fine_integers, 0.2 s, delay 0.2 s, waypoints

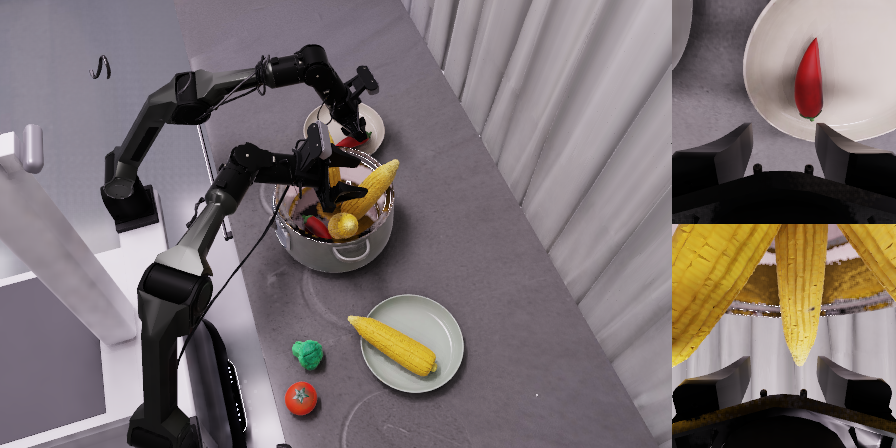R 463 17 202, 92 -14 -37, 16 99 2, 66. L 543 231 89, 41 -4 -91, -2 100 -6, 53. Camera 216 -600 1073, 17 51 -84, 95 -32 0
46288,1679,20161,1653,19485,-874,6578,54265,23086,8933,-494,27187,-724,5334

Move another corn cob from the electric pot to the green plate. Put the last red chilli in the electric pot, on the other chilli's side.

47430,2363,20367,1221,18522,-980,6626,54898,25488,8775,-1073,26801,255,5350
